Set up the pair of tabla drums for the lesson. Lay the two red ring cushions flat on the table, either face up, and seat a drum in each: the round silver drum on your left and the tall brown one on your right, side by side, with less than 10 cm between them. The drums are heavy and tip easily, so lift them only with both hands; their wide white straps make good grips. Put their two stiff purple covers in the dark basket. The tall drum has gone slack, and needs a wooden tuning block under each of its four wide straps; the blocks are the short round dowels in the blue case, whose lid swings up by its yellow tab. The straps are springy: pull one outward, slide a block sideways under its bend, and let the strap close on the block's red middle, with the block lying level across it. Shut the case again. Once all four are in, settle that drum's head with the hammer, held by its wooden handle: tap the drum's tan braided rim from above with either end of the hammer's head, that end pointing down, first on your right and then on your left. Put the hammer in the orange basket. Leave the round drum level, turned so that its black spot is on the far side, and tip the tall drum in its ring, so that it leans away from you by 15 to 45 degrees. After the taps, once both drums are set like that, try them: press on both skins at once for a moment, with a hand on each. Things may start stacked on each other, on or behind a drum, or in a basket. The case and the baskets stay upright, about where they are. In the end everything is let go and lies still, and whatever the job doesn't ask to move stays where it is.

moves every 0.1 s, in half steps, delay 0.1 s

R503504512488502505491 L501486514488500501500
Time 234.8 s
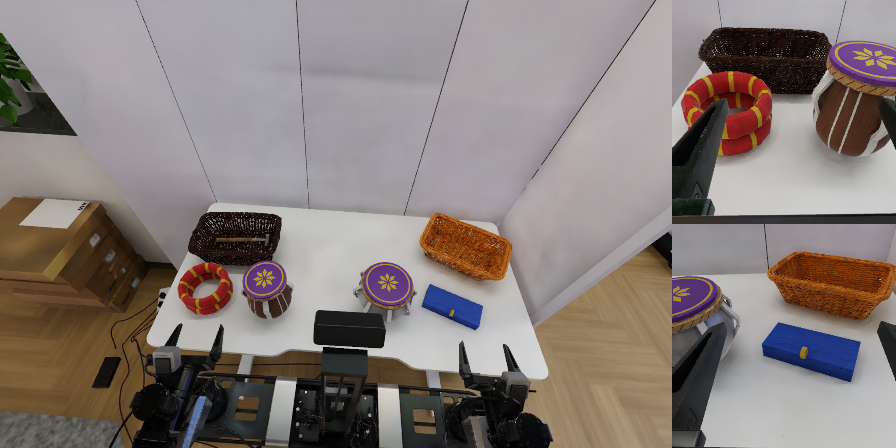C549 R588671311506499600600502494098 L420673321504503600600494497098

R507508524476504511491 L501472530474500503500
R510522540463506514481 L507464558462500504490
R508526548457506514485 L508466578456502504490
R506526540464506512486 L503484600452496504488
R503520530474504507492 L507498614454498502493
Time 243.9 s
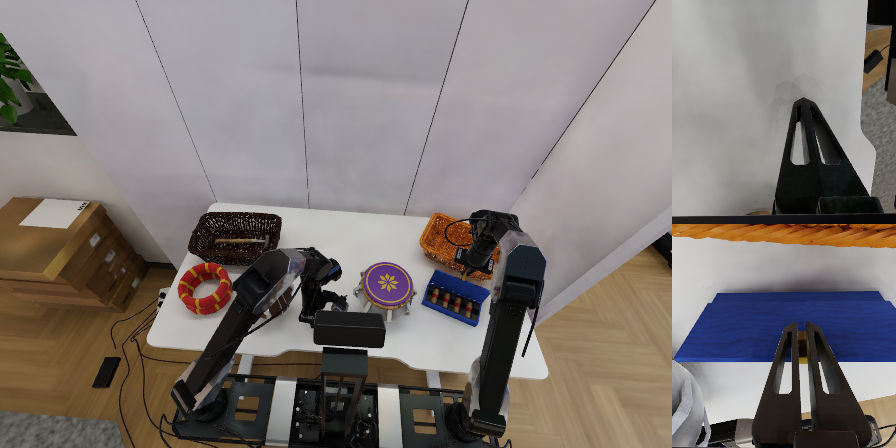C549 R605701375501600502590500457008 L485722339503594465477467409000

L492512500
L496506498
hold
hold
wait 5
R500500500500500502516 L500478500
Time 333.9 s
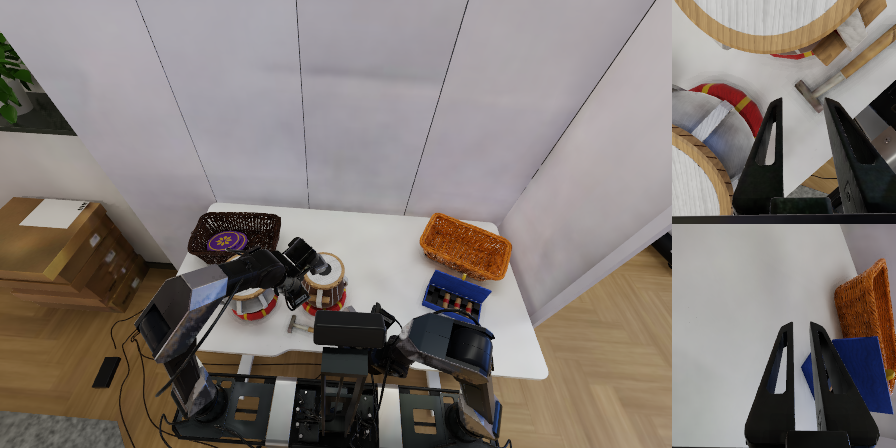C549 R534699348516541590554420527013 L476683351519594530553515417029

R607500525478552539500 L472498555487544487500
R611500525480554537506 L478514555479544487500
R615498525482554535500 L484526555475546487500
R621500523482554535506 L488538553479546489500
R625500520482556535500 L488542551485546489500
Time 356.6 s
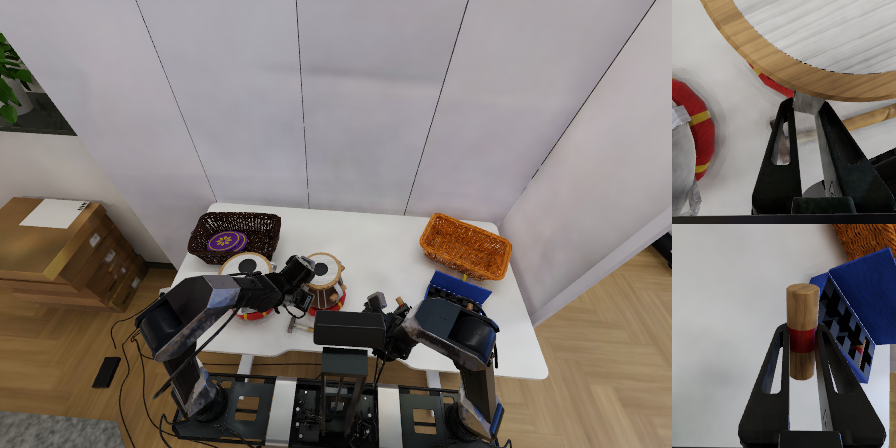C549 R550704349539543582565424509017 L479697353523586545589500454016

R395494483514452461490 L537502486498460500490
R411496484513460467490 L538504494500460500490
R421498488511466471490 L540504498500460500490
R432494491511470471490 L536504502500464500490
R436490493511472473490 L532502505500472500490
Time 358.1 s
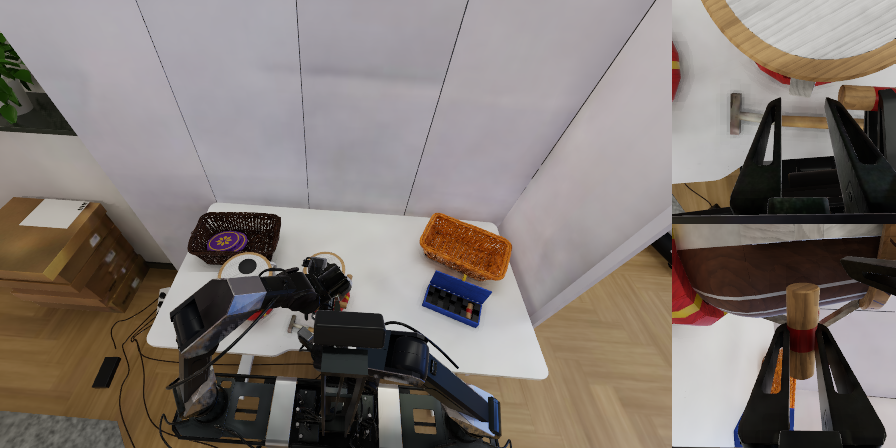C549 R502696347500511599501401511017 L488690349507588547599501485030

R496498498 L494494500
R496498498 L496498500
L496498500
L496498500
L496498500
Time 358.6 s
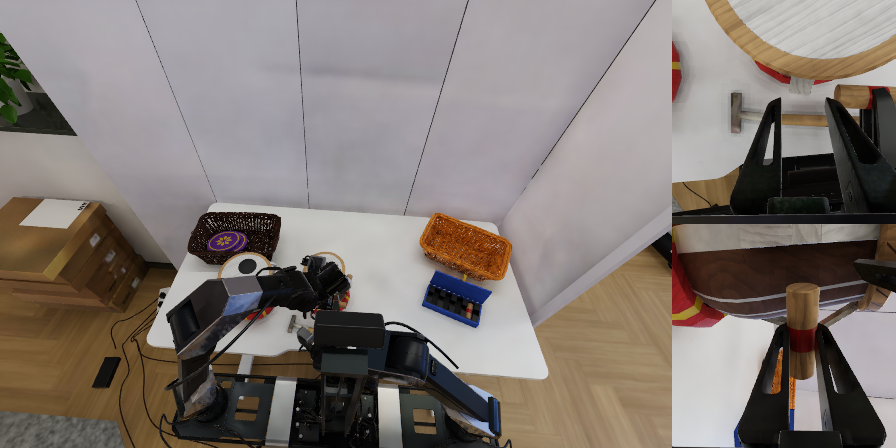C549 R502696347499510599502401510017 L488689349507588546599500484030

hold
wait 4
R498500502500504496490 L504510510500508496500
R496498502500510494490 L511518520500514494500
R494496502498510496490 L507518524500510496500
R492496502498510496490 L505514522500506496500
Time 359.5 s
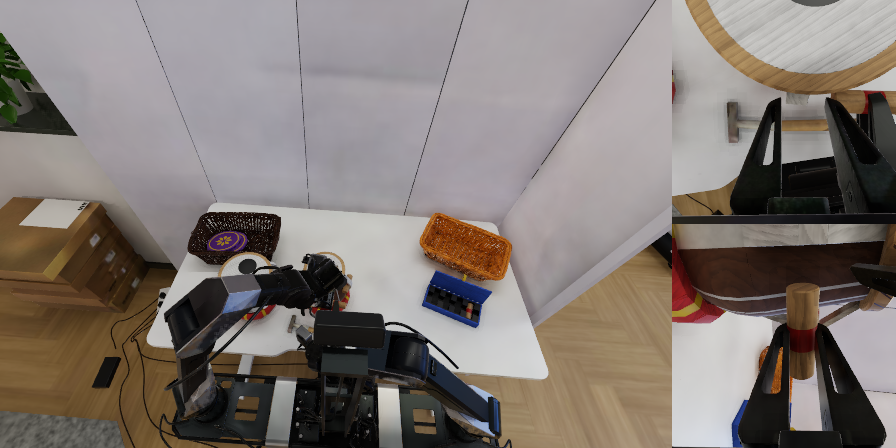C549 R502697348504511599499401511017 L489690351513588546598497478030

R494492502 L503510512500502498470
R494494502 L500508504500500502470
L504506500500500500485
L504506500500500500486
L504504500500502500486
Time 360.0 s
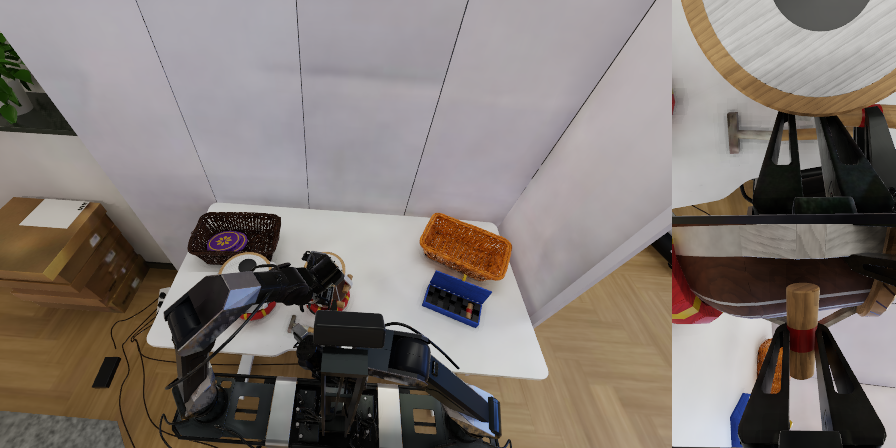C549 R501696348508512599498401512017 L489691353515588546597496477015

L504506500500502500486
L502504492
L499504484
L497504478
L497504474
L499504480
L499504488
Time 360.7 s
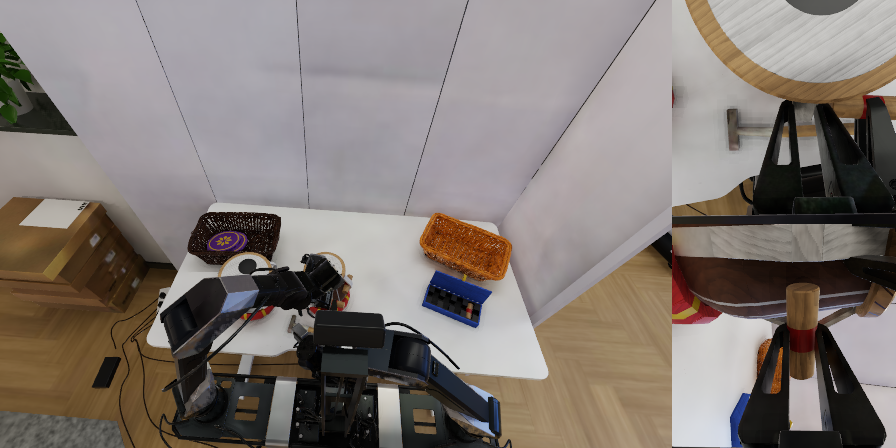C549 R501696348508512599498401512017 L488691351515587547597496477015

L502502490
L502504490
L500504490
L502502490
L502502492
L502502492
L502502494
R496500502500502500490 L502502494
R492500504500506498490 L502502494
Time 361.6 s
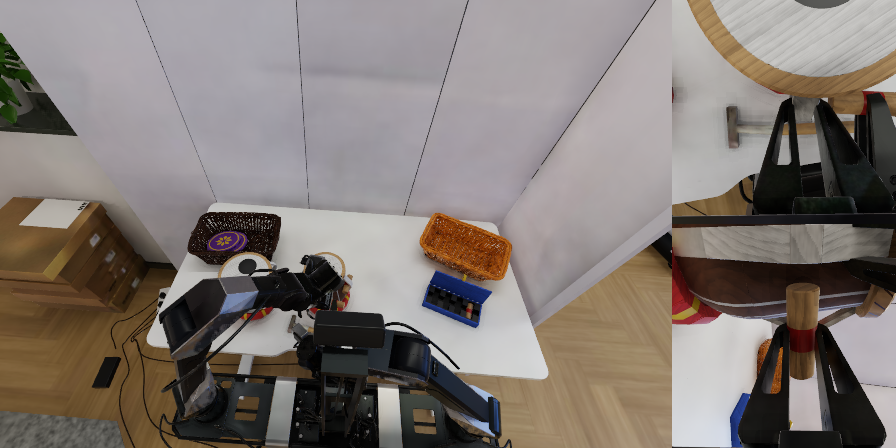C549 R501696348508512599498401512017 L488691351515587547597496477015

R486500505500508498490 L500502494
R482500507500508498490 L500502494
R480504507 L502502494
R478506507 L502502494
R478506505 L500502494
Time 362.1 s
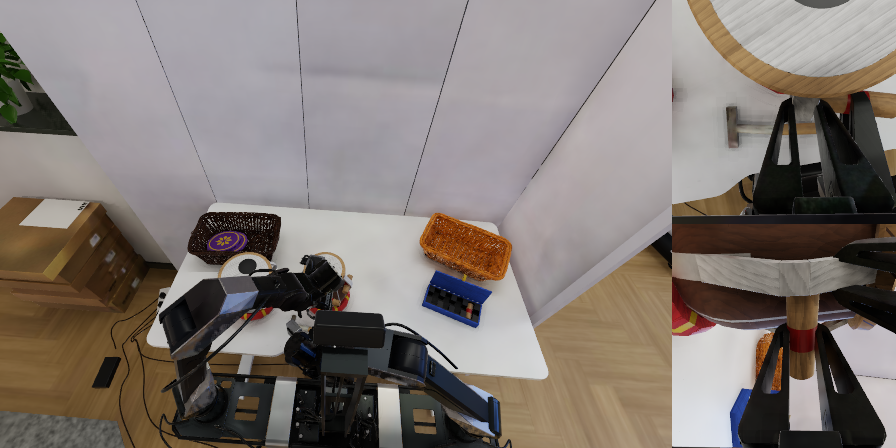C549 R497695349513511599498401511017 L488691351515587547597496477015

R480506505 L500502496
R488506503 L500502496
R496506502 L500502494
R500506500 L500502496
R502506500 L500502496
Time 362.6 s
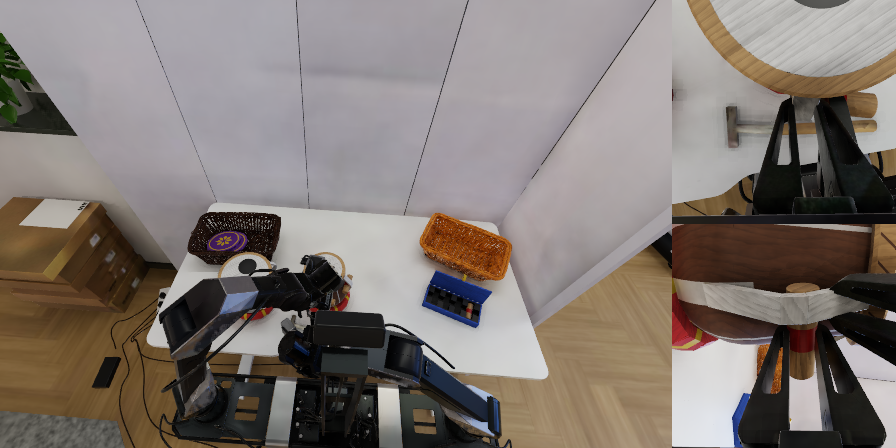C549 R494695350513511599498401511017 L488691351515587547597496477015

R500504500 L500502496
R502506500 L500502496
R500504500 L500502496
L500502496
L500502496
L500502496
L500502496
L500502496
L500502500
L500502504
L500502504498500500514
L500502504498500500508
R502500500500500500514 L500502506500500502505
R500498500500500500510 L500498510
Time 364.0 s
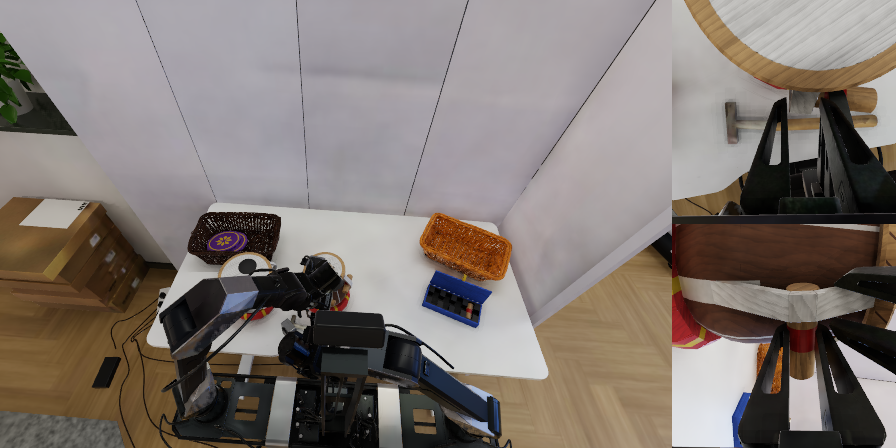C549 R494696350513511598497401512018 L488692350515588545597495477023

R500496500500500502506 L496482502
R498494500 L492462496
R512494495498500502500 L492452492
R526500489496502502500 L492446496506498496500
R537500484494502500500 L494462504506498496500
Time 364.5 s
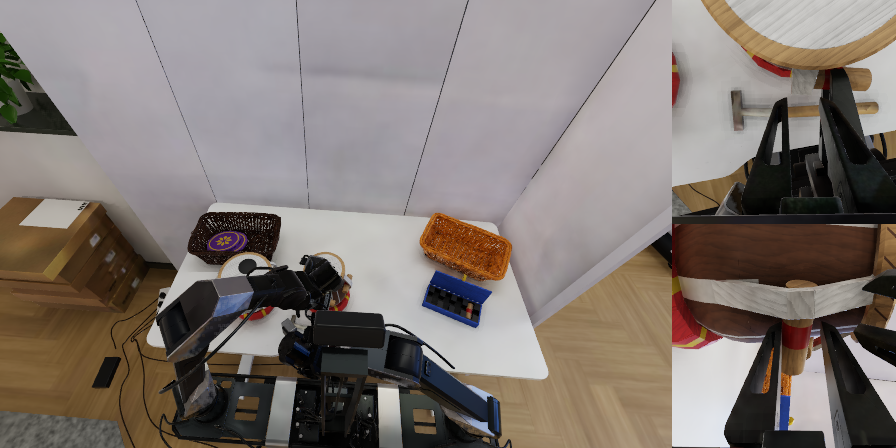C549 R495696349513512598500401512026 L487688347513589543597497476022

R541504482492502496500 L496478510506498498500
R537502482492502498500 L498490510
R531502485494500498500 L498492510
R518502489496500498480 L498492510
R510502494498500496480 L498490510
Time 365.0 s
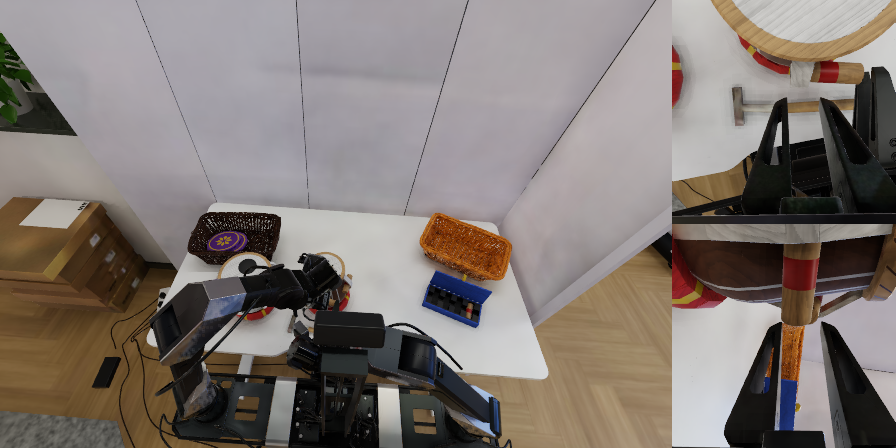C549 R503696346515517597502401517021 L487685346514589544597496475022

R502502498498498496491 L498494508
L498496506
L498498504
R504504498
R502504498
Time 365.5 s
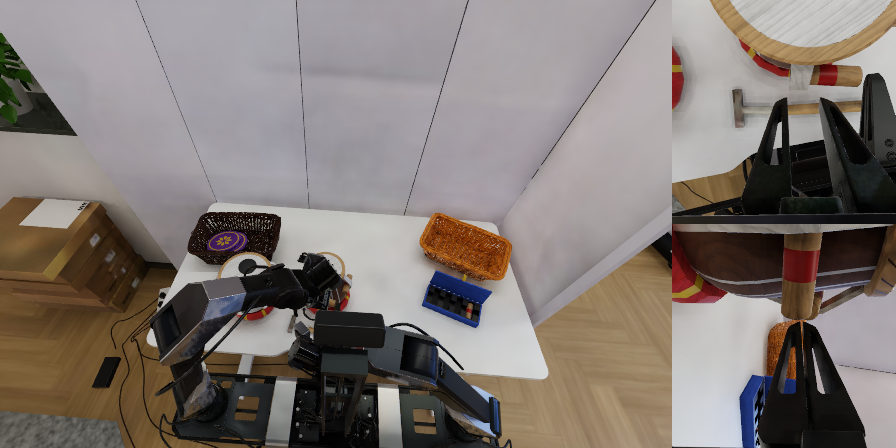C549 R504696346515518597501402518004 L487684347514588544597496476022

R494502500
R484500505
R478500507
R474502507
R474502509
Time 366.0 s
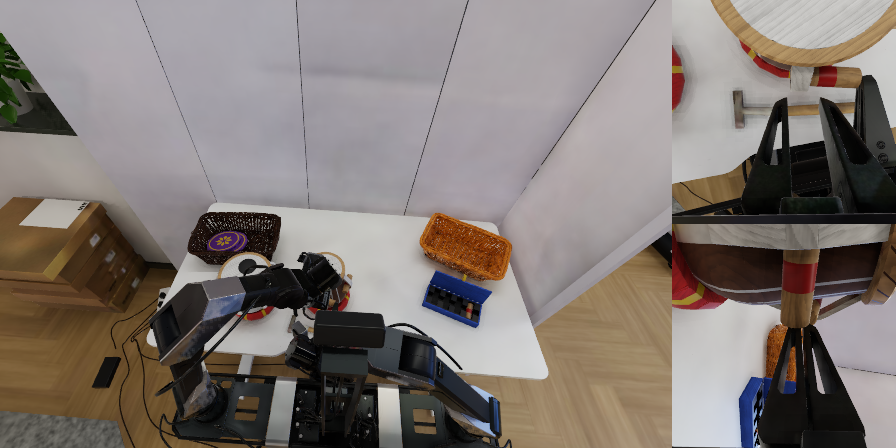C549 R502696347515518597500402518004 L487684347514588545597496476022

R472500509
R476502509
R480502507
R486502505
R492502504
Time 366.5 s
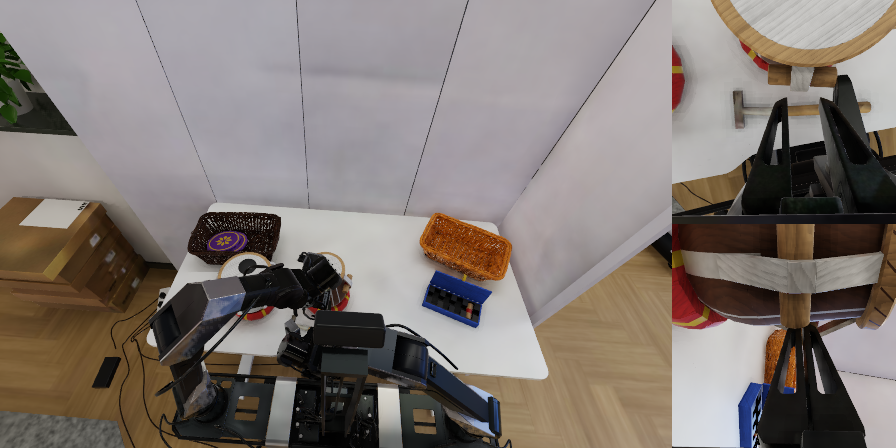C549 R497696348515518597500402518004 L487684347515588545597496476022

R496502502
hold
hold
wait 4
R518500491 L496502502496512502500
R537498480 L490506502494524506500
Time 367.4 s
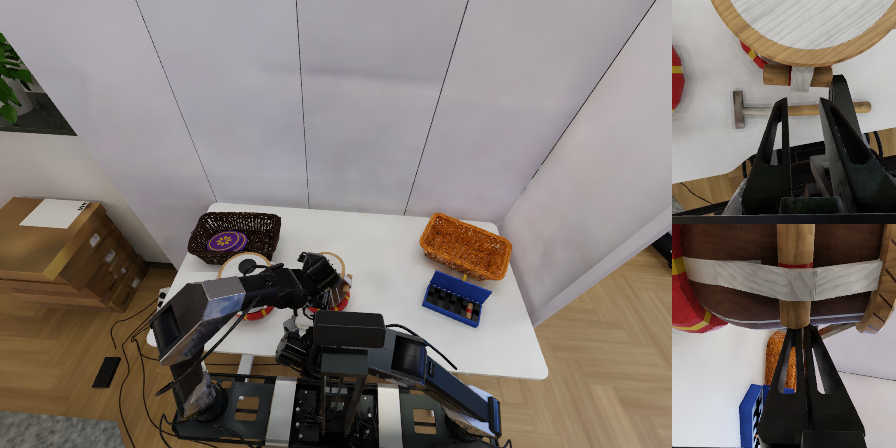C549 R496696348515518597501402518004 L487684347515588544597497474022

R573496475496504504500 L478506501494540506500
R595492474490508510500 L468508497494552506500
R612494493479518523506 L458506498502554502500
R615496513472526535506 L454506500506554498500
R617494527472536541506 L457508516506552500506
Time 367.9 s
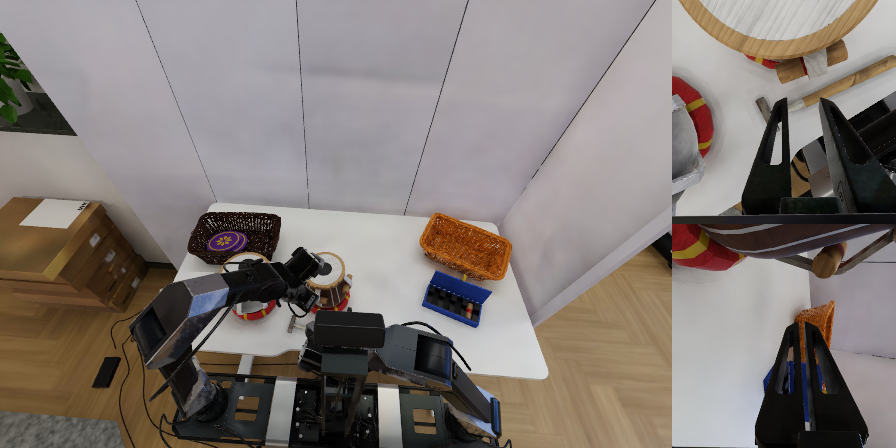C549 R514697344518532593518406529007 L481685347528590534576501435022

R615496525474542541500 L462508536508548502506
R619498521476544539505 L466508554506544500505
R623498518480546537500 L469510559502544500500
R633496514484548535505 L473508563496544498500
R637498510486550535500 L479506561492546496500
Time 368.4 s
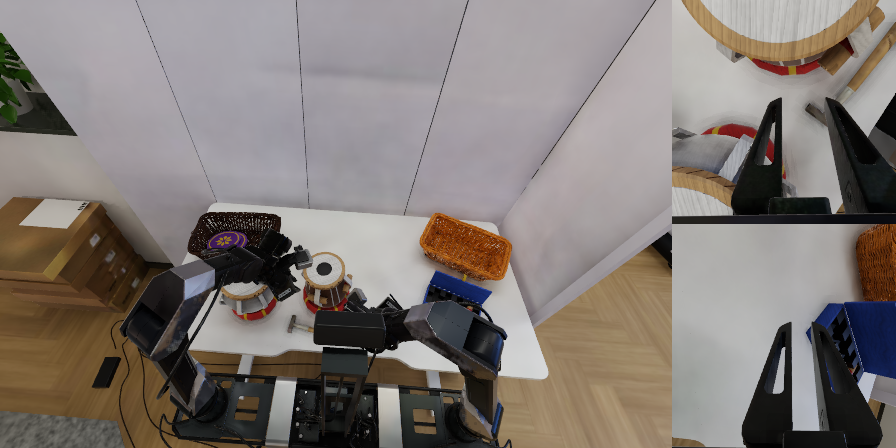C549 R541698349530561574562429533015 L473685357543587523536506407029

R640500504489552533506 L491514560490550496500
R640502502491552530505 L503522556486554501500
R640504498489552531506 L506530550488554499500
R640506496489554533500 L506532544492554492500
R634508496487554533500 L499524532496538490500
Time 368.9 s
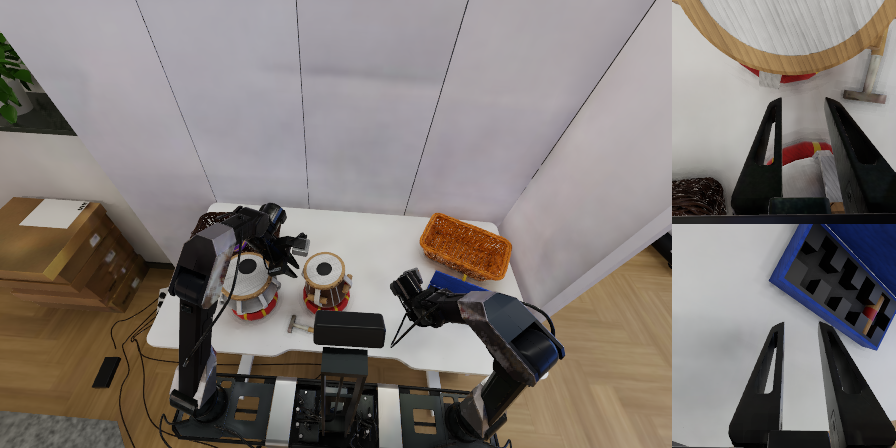C549 R573700351535579551589456507024 L473689368549587493486500401029

R630510496484554535500 L495516524498524490500
R620512495480552539500 L497508512500512494500
R612512499482552541500 L498502506
R602532499484546539500
R594546502486542537500
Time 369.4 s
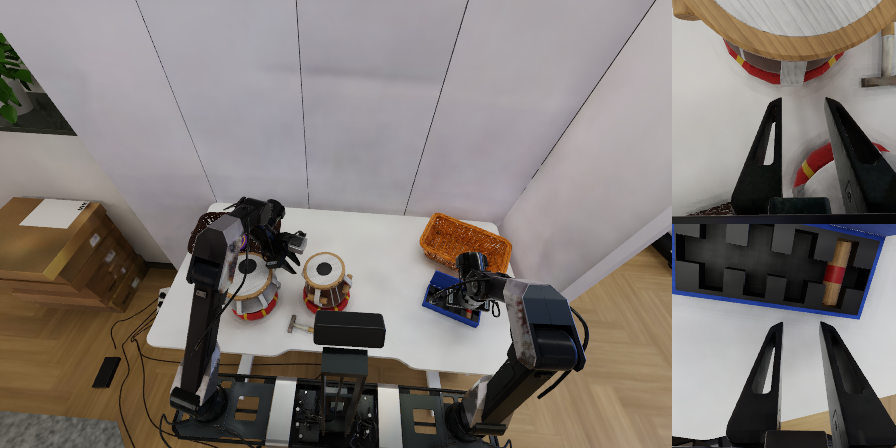C549 R600704351519594527595488472025 L472692373552584485471500404029

R560550499489526523500
R532546499494512508500
R508526498
R502512492
R502504494
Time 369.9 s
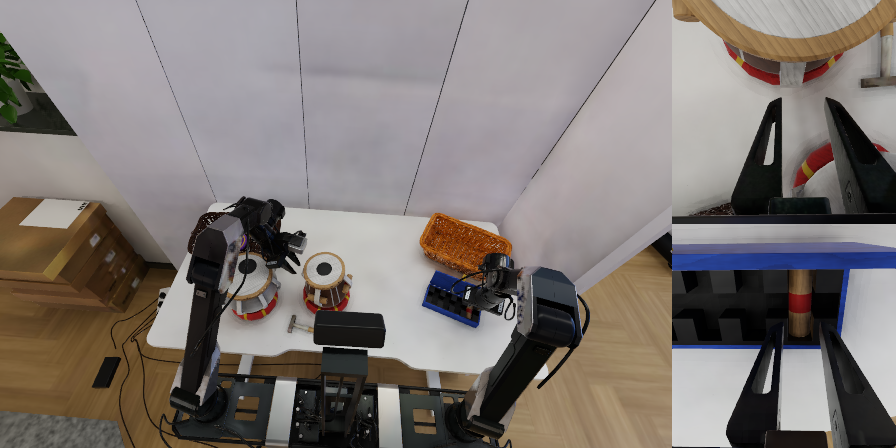C549 R610712353509598520591500458025 L472691373552584484471500404029

R502502494
R502502492
R502502494
R500500494
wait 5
R500520502 L510512502502500498500
R502538506 L520524503504500496500
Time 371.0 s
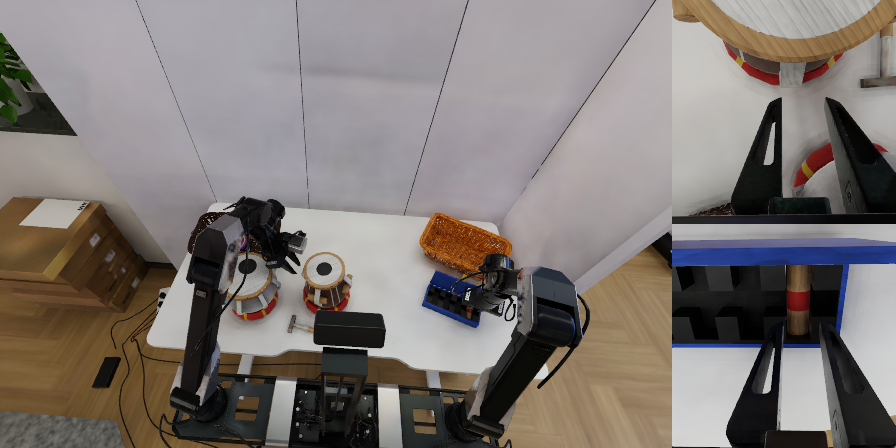C549 R610713352509598520591500458025 L472691373552584485471501404029

R502550506496502500500 L522530501
R502554504 L524528497502500498500
R502542504 L520522495
R500530502 L514520493
R500514502500500500484 L508512496500502500471
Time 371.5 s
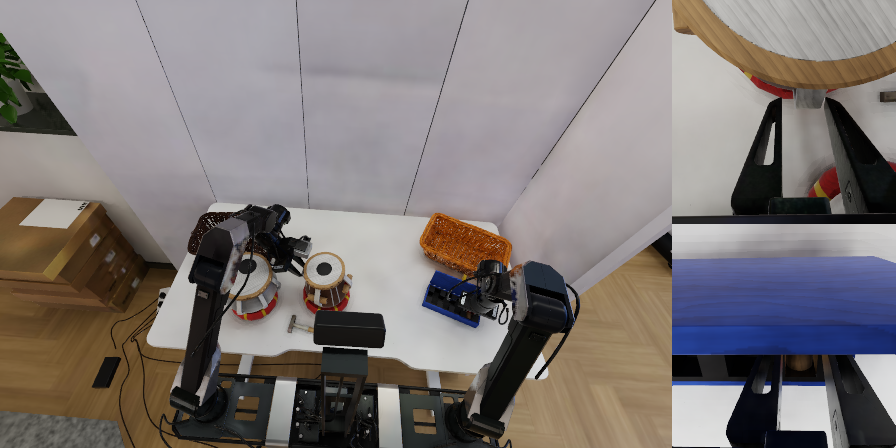C549 R611723354509598518591499458025 L476697374554583487471504404029

R500508500500500500484 L504506496500502500471
R500504500500500500491 L502502498500500500485
R500504500500500502493 L504502500500500500486
R500504500500500502493 L504502500500500500486
R500502500500500500493 L502502500500500500486
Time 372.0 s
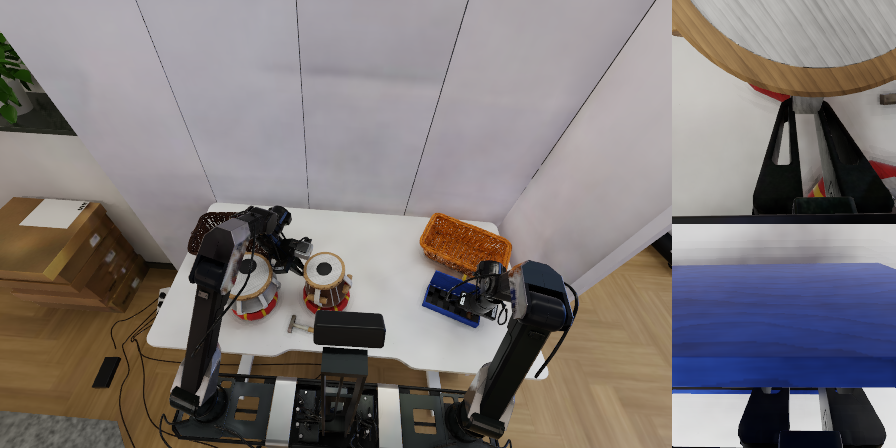C549 R611724354509598519591500458017 L477698373554583487471504404015

L498500492500488500490
L495500486500476502490
L489502476498466502490
L487500471498460502490
R500488502 L482500467498456504490
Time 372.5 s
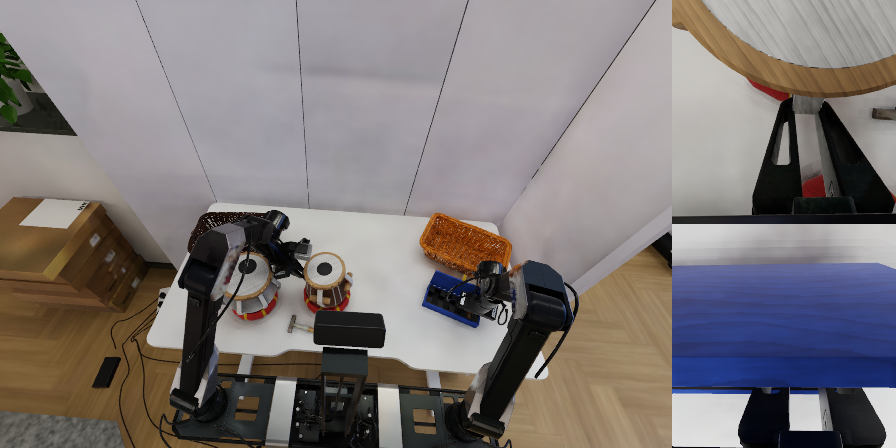C549 R611724354509598519591500458017 L476698371556582497489503401015

R502472506 L482500465498456504490
R500444504498498498490 L486500463496456504490
R498422506502498496490 L488500460496456504490
R474426499505482476490 L492500460496456502490
R450438492506466456490 L496500458496458502490
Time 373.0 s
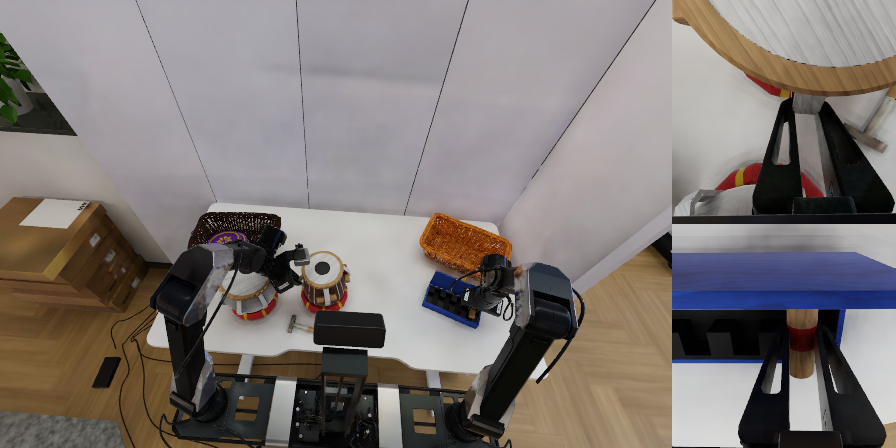C549 R611714353513598517591495459017 L474698365551584518530503405015

R423462483508454452490 L500500460496460502490
R419480484510452454490 L504498460496460502490
R413488484514452457490 L508500462496460502490
R405488488520450459490 L512500463496462502490
R392488495525446467490 L517500467496462502490
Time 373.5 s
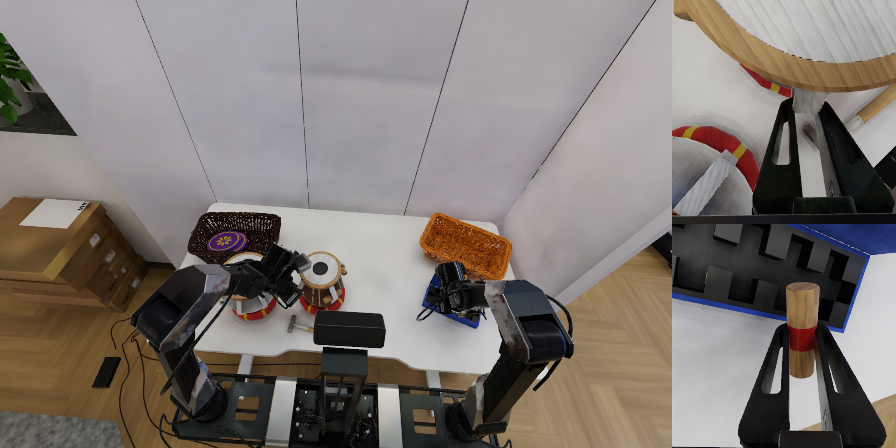C549 R595707350543583535590458489017 L475697358539585535564502424015

R378490500525442473490 L519500469496462500490
R372488500523442473490 L521500473496462500490
R368488498521442471490 L523500475496462500490
R374490494521444467490 L527500479496462502490
R379488489520446465490 L533498484498464500490
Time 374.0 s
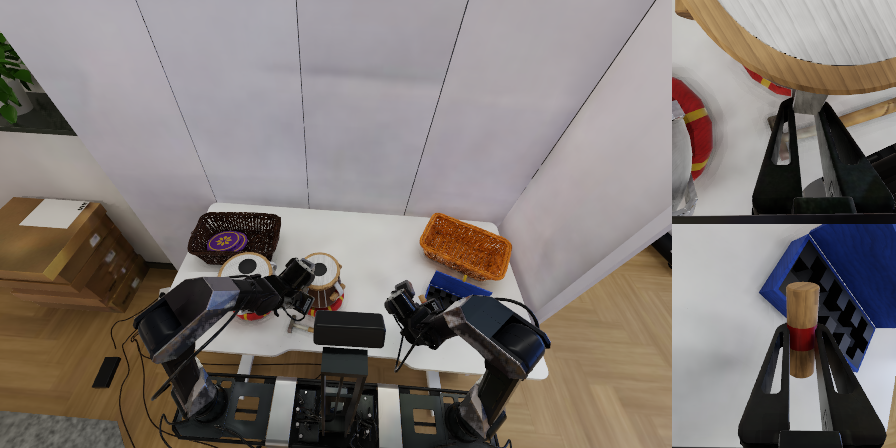C549 R566703351538560570573434516017 L479697352524586545588500453015

R385488485520450461490 L536498490500462500490
R387488483522452461490 L538498492500462500490
R387492483520454463490 L540500498500462500490
R389494483520456463490 L542500502500460500490
R401494484521462469490 L536500504500466500490
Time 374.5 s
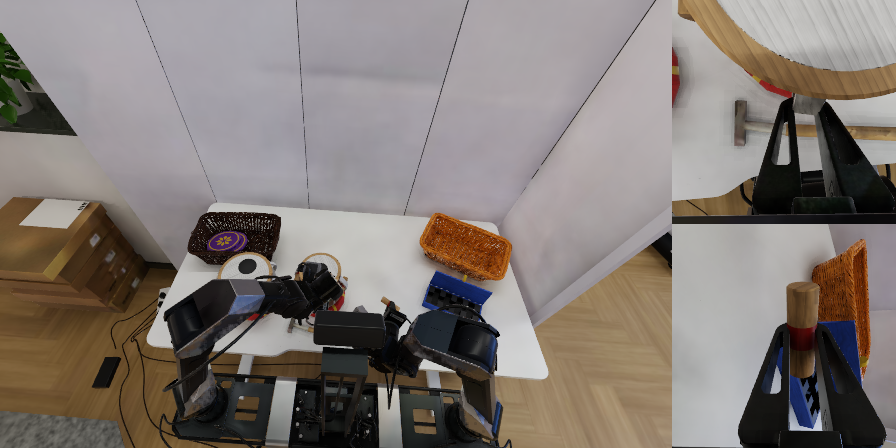C549 R539699348521533592535410524017 L486697350506587549599500488015

R411496486519468473490 L532502507500474500490
R417494488517474475490 L518502507500486500516
R417492488517476479490 L506502508500496500516
R414492494515482485490 L502502508502500498512
R410494500512488491490 L496500504
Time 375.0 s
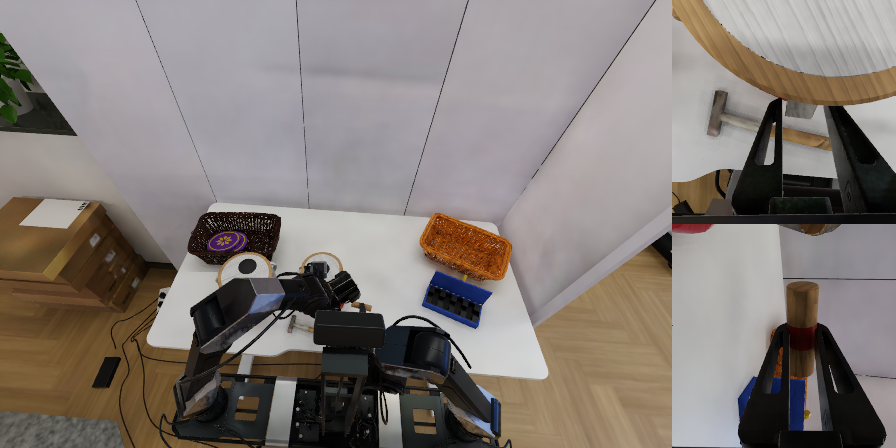C549 R518697346503515599505401515017 L490697350499587550600499503029

R426496503506492498490 L496482496498510500500
R442496505 L497466488494522502500
R468496501 L497454488496524500500
R486496499 L500452492496522498500
R496498498 L498470496498512498500
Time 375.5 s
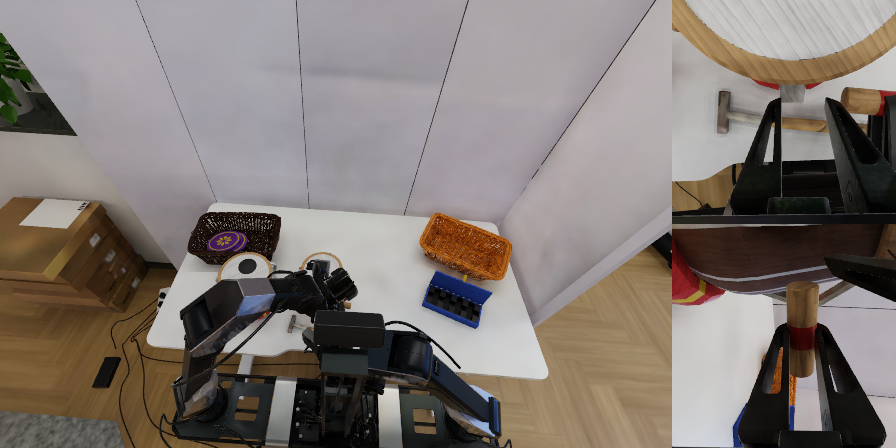C549 R505696347499511599502401511017 L491692348505588547599501487030

R496498498 L496486502
R496498498 L494498502
R496498498 L494500502
R496498500 L494500502
L496498502
hold
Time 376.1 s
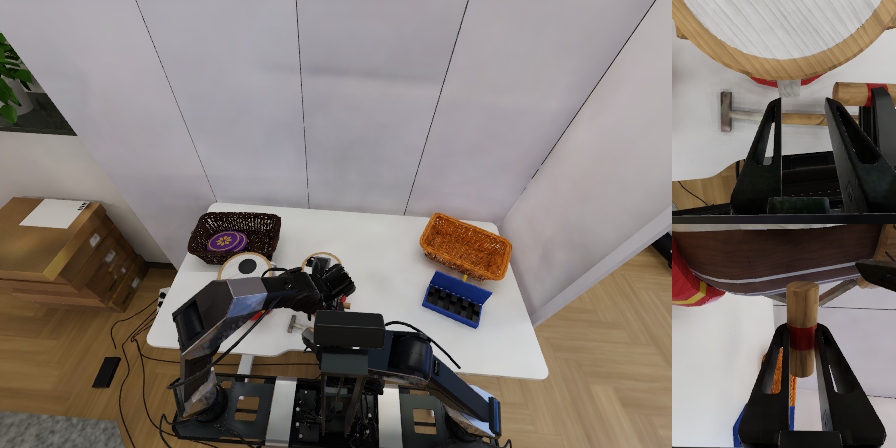C549 R505696346499511599502401511017 L491689348508588547599499484030

hold
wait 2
R494498502500498498490 L494510510500496498500
R486496507500496494490 L491520520500494494500
R484494509500496494490 L491520524498494494500
R486494509 L493514522
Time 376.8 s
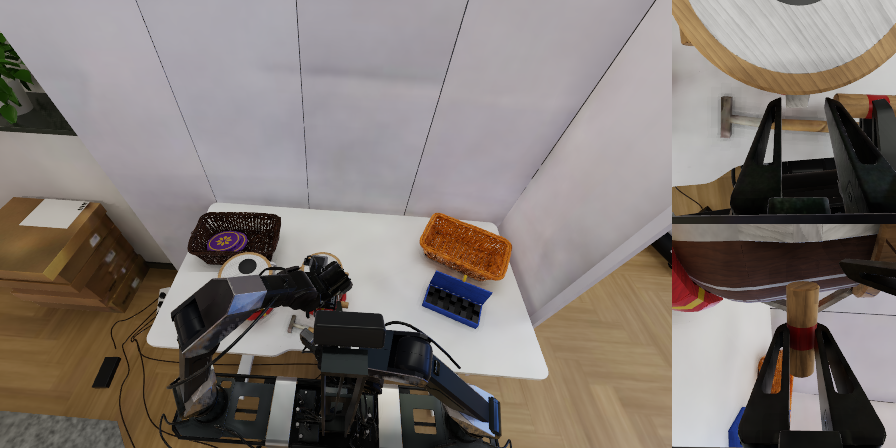C549 R503695347497511599499401511017 L490691350509588546599497487030

R492498506 L499508514500498498471
R498500504 L500504504500498498471
L500506500500498502485
L498506500500500502487
L500506498500500502487
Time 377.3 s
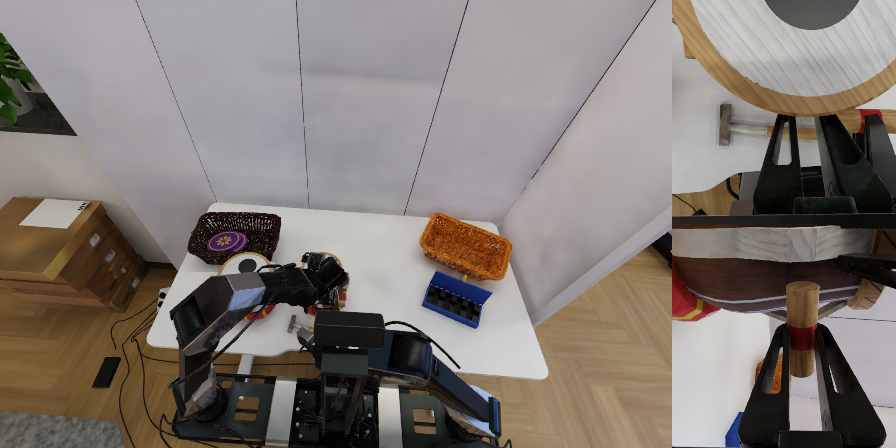C549 R501695347496511599499401511017 L489691352511588546599495487015

L500506498498500502487
L498506490
L497504482
L495504478
L495504474
L495504482
L496504490
L496504492
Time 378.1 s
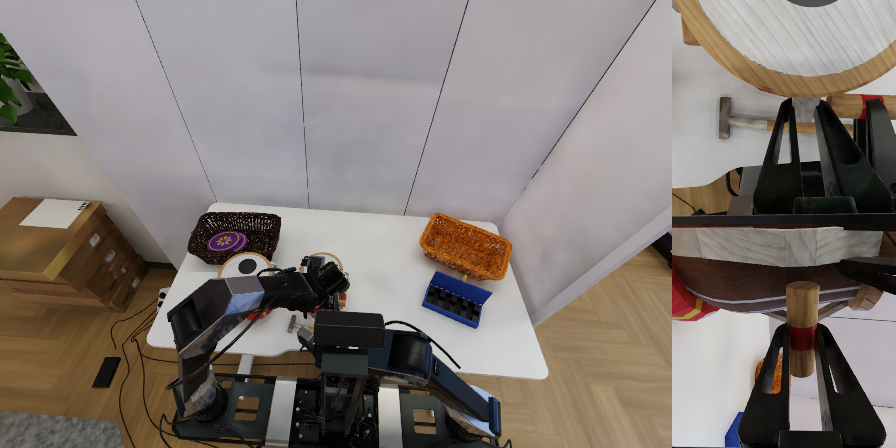C549 R501695348496511599499401511017 L489691350510588547599495488015

L496502492
L496504492
L496504492
L496502494
L496502494
R492500506500498498490 L496502494
R483500515 L496504494
R479500513 L496504494
R476500507 L496504494
R474500503 L496504494
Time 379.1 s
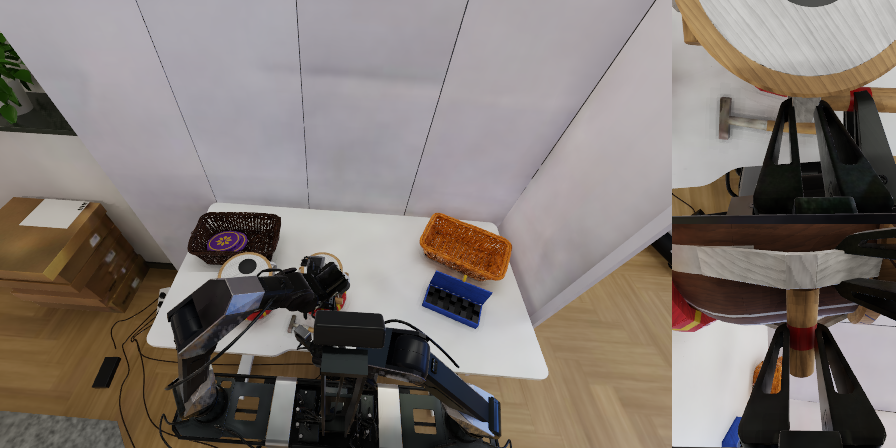C549 R499695349496511599497401511017 L489691350510587548599495488015

R472500505 L496504494
R484500505 L496504494
R494502502 L496504494
R498500502 L496504494
L496504494
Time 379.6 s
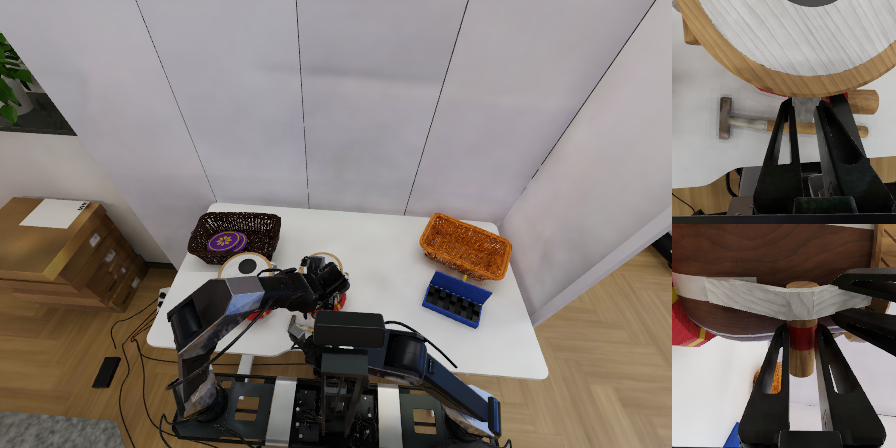C549 R495695350495511599497401511017 L489691350510587548599495488015

L496504494
L496504494
L496504494
L498504494
L496504498
L496504502
L496502502498500500514
L496502500498500500509
R502500500500500502514 L496502502500500500505
R502500500500500502510 L506494510
R502502500500500500506 L502476502
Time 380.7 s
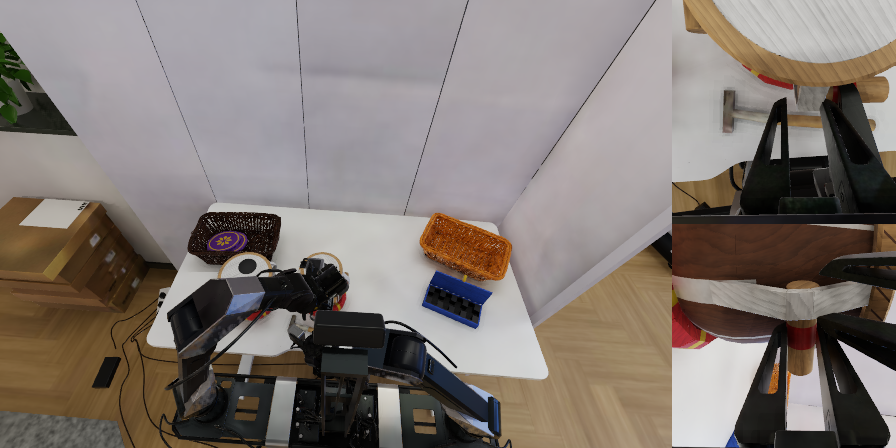C549 R495695350496511599498401511023 L488692348509589545599497488023

L500456494
R510500494498498500500 L498448490
R524500491496500500500 L504444492504502494500
R538498490492502500500 L508464498504502496500
R543496488492502500500 L508480504504500496500
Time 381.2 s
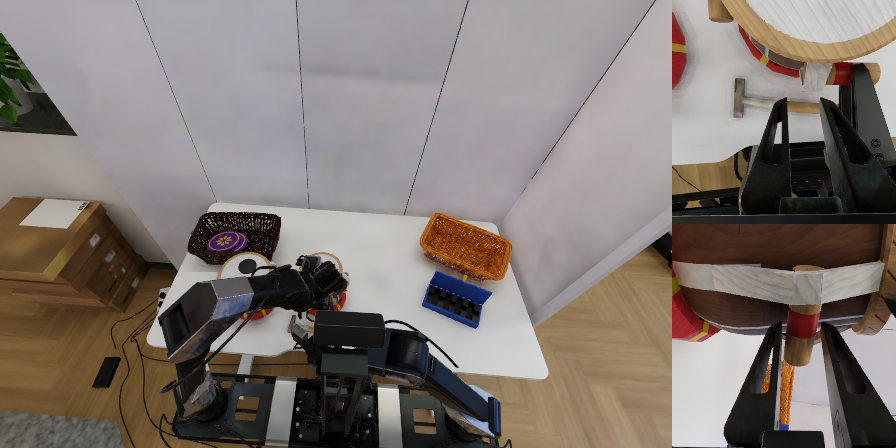C549 R498696349496513599498401513027 L486686346507589544599498488023

R540494490494502500500 L510490506
R534496492494500500500 L508492506
R520498497496500500480 L508492506
R510496500500500500480 L508492506
R502498500500500500490 L506494506
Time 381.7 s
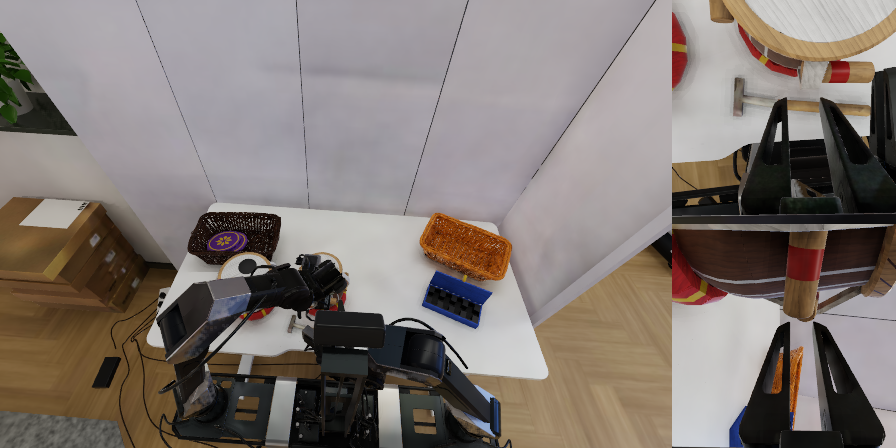C549 R505695348496518598499402518011 L486684346508589545599497488023

L506496504
hold
hold
hold
R492498500
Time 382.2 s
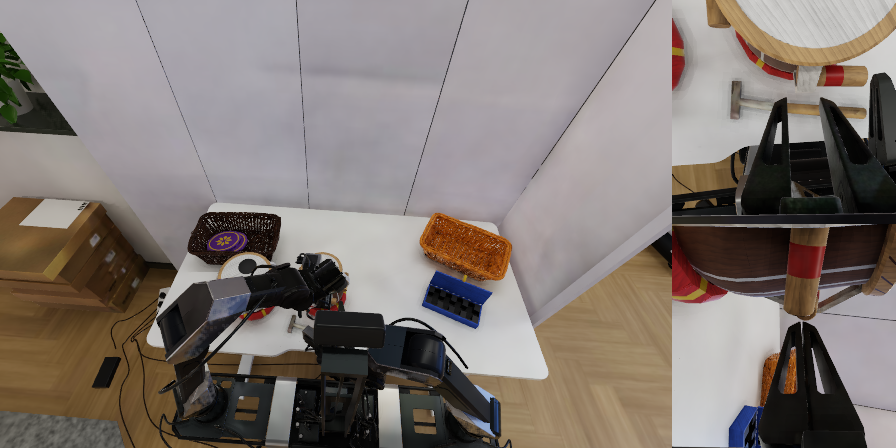C549 R505695348496518598499402518003 L487684346509589545599496488023

R484498503
R476498503
R474498501
R474502501
R470500503
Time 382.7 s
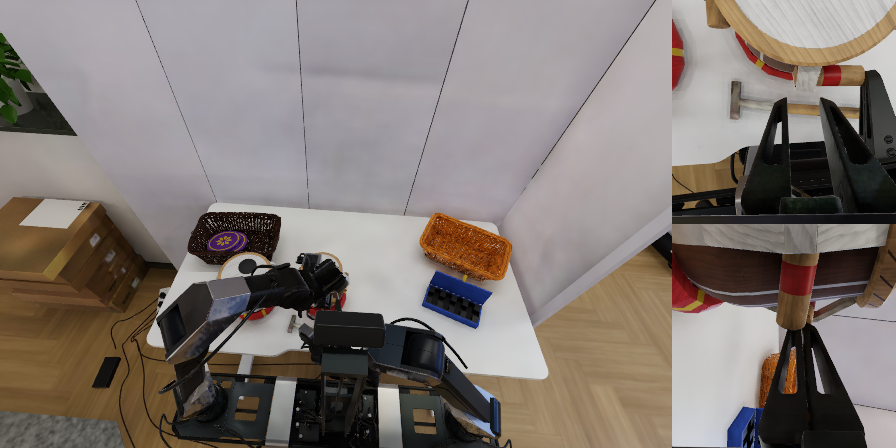C549 R502695349498518598498402518003 L487684346509589546599496488023

R470500501
R474500499
R482502497
R490504496
R492502498
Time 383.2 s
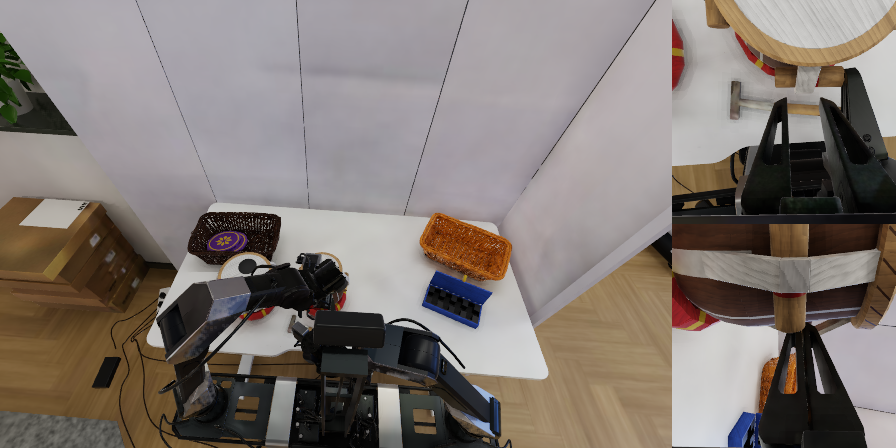C549 R499695350498518598499402518003 L487684346509589546599496488023

R492502498
R492502496
R494502496
R494502498
R496502498
hold
